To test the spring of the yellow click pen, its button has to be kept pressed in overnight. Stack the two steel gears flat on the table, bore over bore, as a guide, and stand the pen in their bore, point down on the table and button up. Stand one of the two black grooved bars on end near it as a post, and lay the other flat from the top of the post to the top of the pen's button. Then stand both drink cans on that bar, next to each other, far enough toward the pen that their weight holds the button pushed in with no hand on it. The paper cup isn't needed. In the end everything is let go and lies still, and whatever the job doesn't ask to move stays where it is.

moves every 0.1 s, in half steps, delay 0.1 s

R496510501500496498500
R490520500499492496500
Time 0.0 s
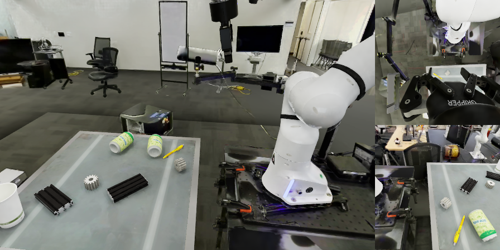C528 R536532414524596512482516403088e633481374

R478546500499484492500
R464568500498478488500
R466562502498480490500
R462570504500480488486
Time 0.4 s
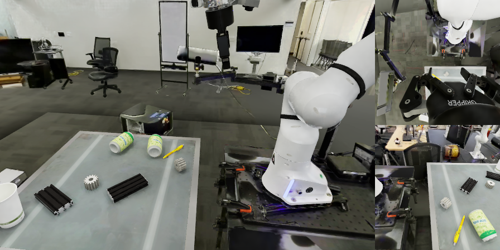C528 R533539413527596512489516402088e630479376

R459572509500480490486
R455578510500478490488
R453584510500478490500
R453588508500476488500
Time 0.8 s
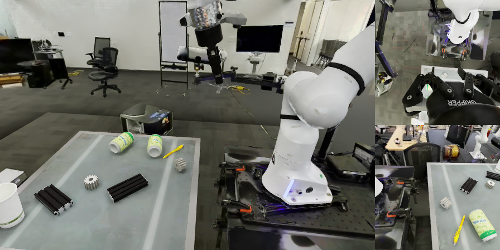C528 R527550413531594514498515401074e623475378

R453586508500476488500
R451586508498476488500
R451586508498478488500
R451584508498478490500
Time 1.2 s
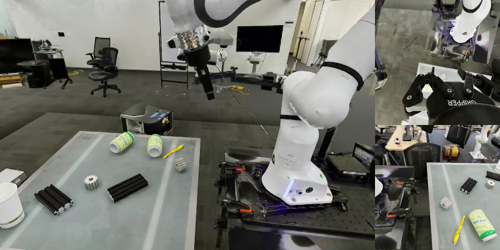C528 R521563413534593516509514401074e612471380

R449586511500478490500
R449586509500478488500
R449586509498478488500
R447586509498478488500
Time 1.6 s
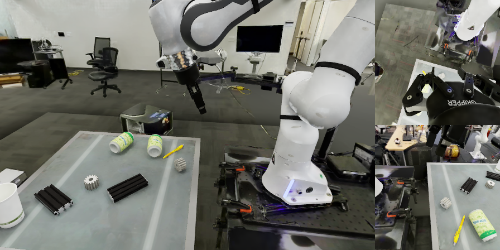C528 R514576412538591519519512403074e599468383

R445584509498478488500
R441580510500478488500
R439580510500478488500
R437582509500476488500
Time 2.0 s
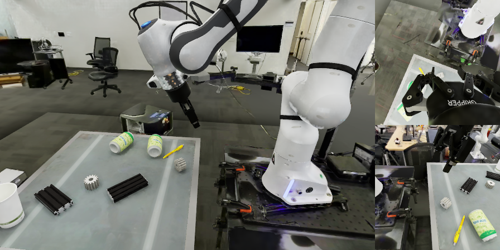C528 R508589412540589521528510405074e584468384

R437582509498478488500
R435584509498478488500
R435584509498478488500
R435584509500478488500
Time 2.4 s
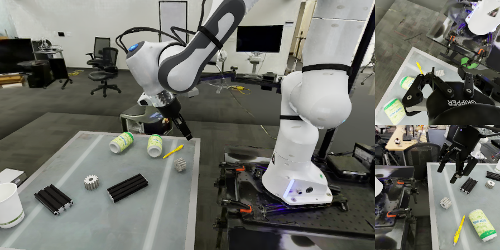C528 R501601412543587524538507408074e569471385

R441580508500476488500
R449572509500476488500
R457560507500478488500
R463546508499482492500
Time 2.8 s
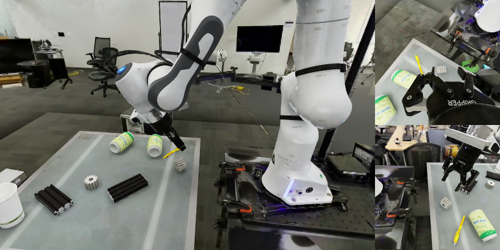C528 R496613413546584528547504412074e556475386

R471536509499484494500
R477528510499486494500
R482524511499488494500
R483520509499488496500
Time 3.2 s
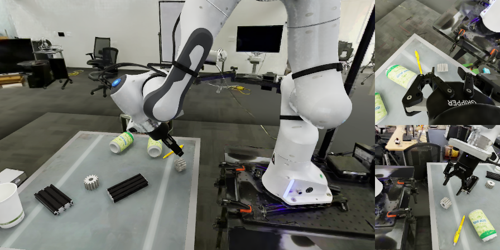C528 R494618413547583530551501414074e549478386

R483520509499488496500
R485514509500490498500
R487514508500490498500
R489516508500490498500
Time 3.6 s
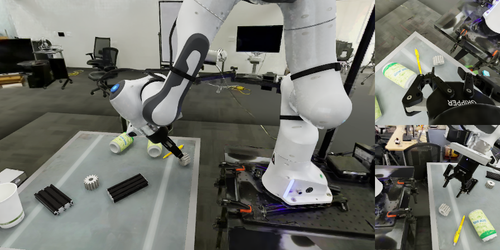C528 R494621413548582531554500416074e546480386

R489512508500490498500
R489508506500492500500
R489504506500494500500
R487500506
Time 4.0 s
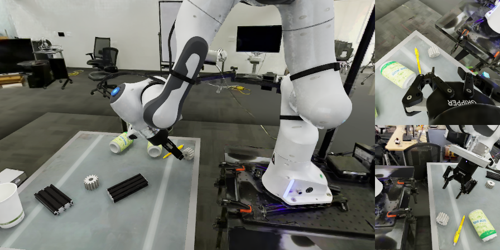C528 R494622414548582531556499417074e545481386

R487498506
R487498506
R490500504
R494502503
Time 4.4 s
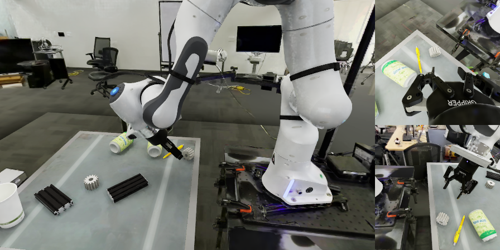C528 R493622414547582532557499418074e545481386

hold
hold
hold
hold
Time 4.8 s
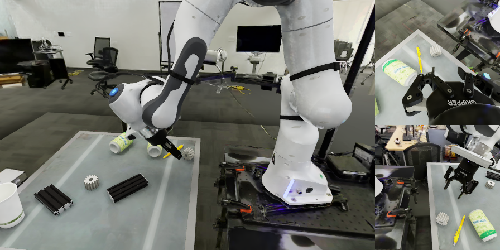C528 R492622414547582532558499418074e545481386

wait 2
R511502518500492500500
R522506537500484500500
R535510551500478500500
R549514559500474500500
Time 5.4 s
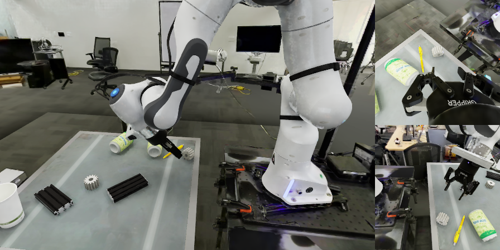C528 R493623418545581536563500422074e545481387

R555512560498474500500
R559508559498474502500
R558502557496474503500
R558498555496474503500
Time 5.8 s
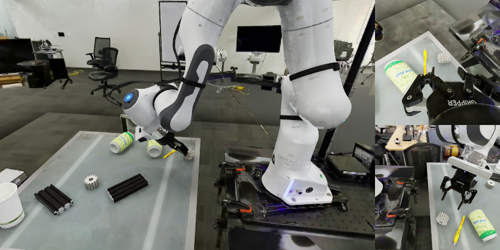C528 R498627428540581543573500432074e546481389

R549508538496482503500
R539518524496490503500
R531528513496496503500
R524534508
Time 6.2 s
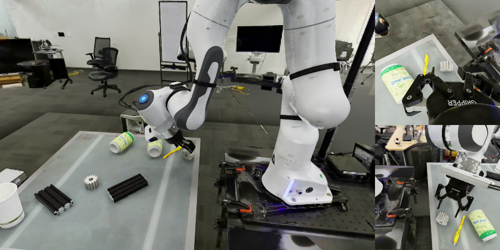C528 R503630433536581546579499439074e547480391

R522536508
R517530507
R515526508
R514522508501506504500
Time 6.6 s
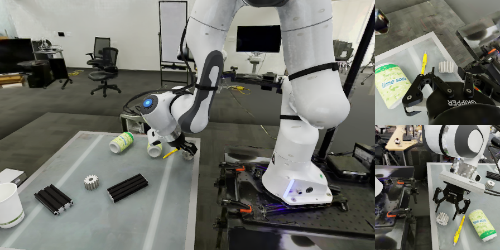C528 R504634434536581545580498440074e545481391

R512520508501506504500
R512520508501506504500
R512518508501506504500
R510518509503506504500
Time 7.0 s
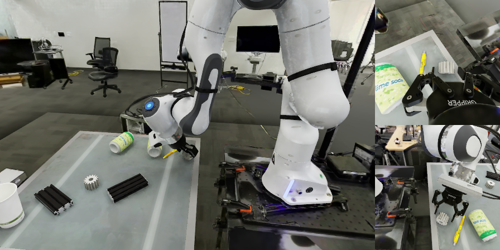C528 R505637434536582545580498440074e543483392

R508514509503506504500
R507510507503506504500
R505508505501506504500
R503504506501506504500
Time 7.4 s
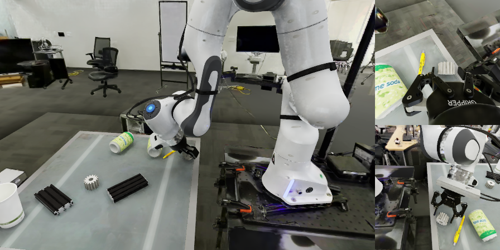C528 R506638435536582545580497441074e542483392

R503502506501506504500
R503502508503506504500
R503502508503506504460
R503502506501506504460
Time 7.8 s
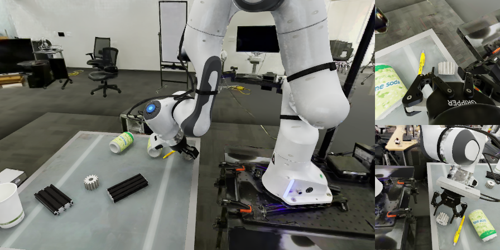C528 R506638435536582545580498440072e542483392

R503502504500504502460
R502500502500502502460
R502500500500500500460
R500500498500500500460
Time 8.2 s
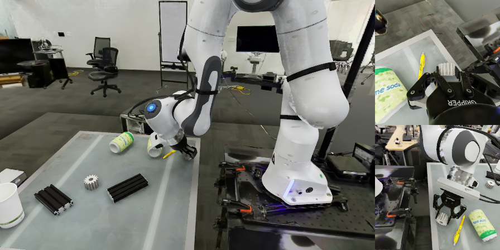C528 R506639436536582545579499438051e542484393

R500500498500500500460
R500500498500500500460
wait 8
R500494498
R500488498
R500470498501506506490
R500452498504512511490
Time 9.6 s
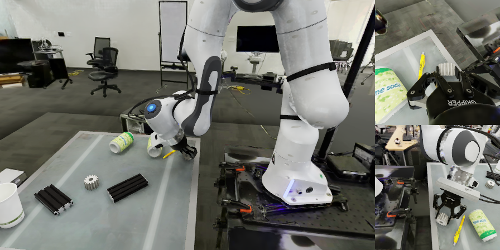C528 R506639436536582545579499438051e542483393

R484436491506522523490
R473424484507528531490
R461428474508534537490
R453438463507536539490
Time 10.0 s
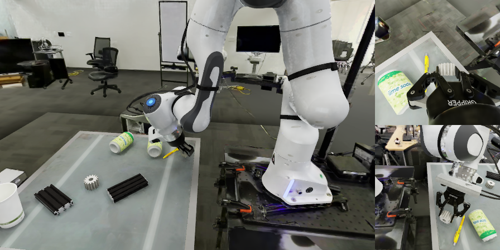C528 R501633435530584545570512430051e546481392

R448452456507538539490
R443462453507538539490
R441468453506540537490
R436470456508540537490
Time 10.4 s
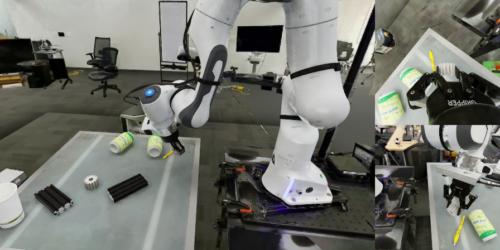C528 R492629430520588543552528419051e549478390

R431468461508540537490
R427468462509538539490
R425470464509538539490
R423472466511538539490
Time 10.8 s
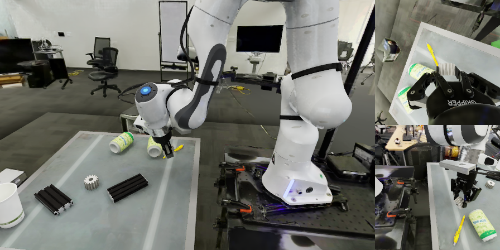C528 R483627424513589543531538413051e549478388

R422474471513538538490
R420476473513536538490
R421478475513536538490
R419480477513536538490
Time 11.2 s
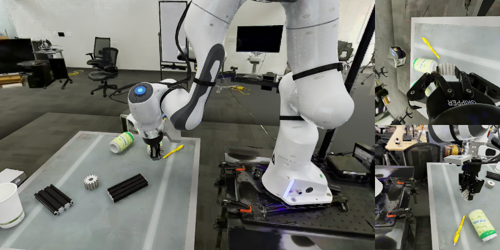C528 R471624418502589546502546411051e548479385

R419480477513536538490
R417478476513536538490
R417478476513538538490
R417476478512538536490
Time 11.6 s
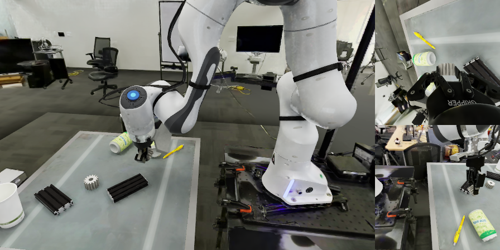C528 R461623413494587550476547415051e545481382

R417474480514538536490
R420472481516538536490
R420470481518538535490
R420470481518538535490
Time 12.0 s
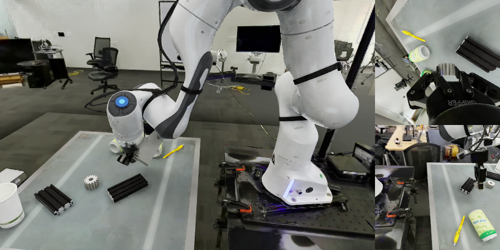C528 R450621408488583554451542424051e541484378

R418468482518538535490
R418468482519538537490
R418468482519538537490
R417468480519538537490
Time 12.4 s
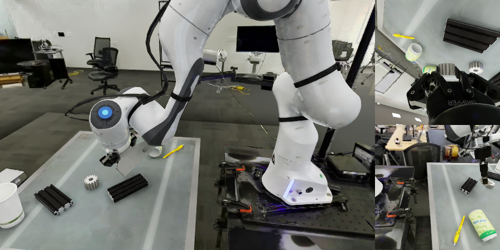C528 R439618403483578561430534437051e536488372

R417466480519538537490
R417466480518540535490
R417466478518540535490
R419468475516540536490
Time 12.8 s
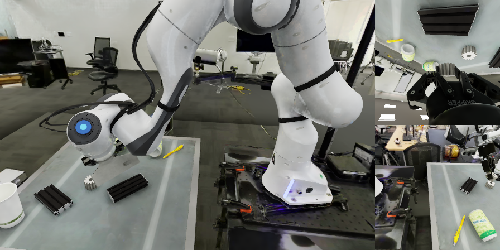C528 R428615399481571568414522454051e531494367

R418472473516540536490
R420474471516542536490
R422484471516540532490
R422492469513536530490
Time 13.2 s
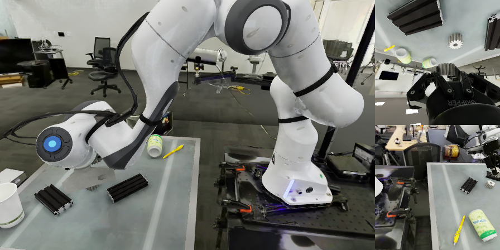C528 R419613396482564574405508470051e527502362

R441518476512528522490
R459534485511520514490
R478534492509514507490
R489530496509510503490
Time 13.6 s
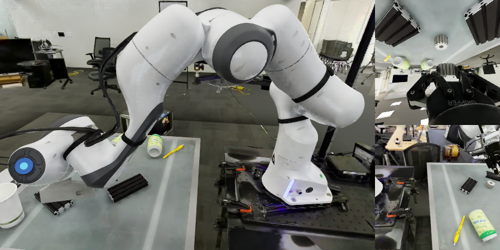C528 R411619392483560579402496482051e521513358

R493520497506508499490
R497510496506506497490
R499502496506504497490
R501500496506504497490
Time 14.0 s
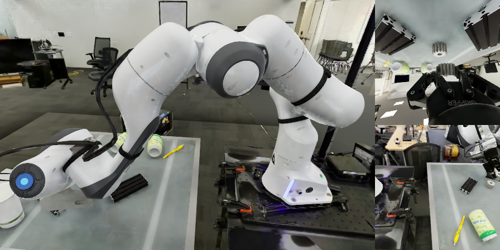C528 R410624392484559579401495484051e518519357

R501500496504504497490
R501500496504504497490
R501498496504504497490
R501498496504504497490
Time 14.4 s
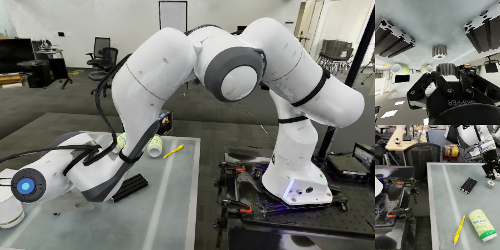C528 R410626392484558580401494484051e518521357

R501496496
R501492496
R501490496
R501486496
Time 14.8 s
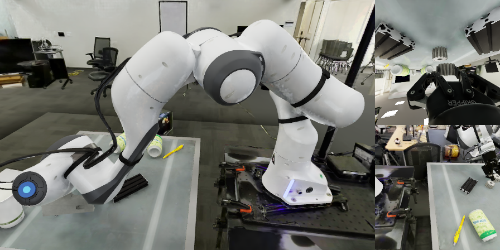C528 R410628392484558580401494484051e517522356

R501486496
R501484496
R501484496
R504486497503502495490
R503488495503500495490
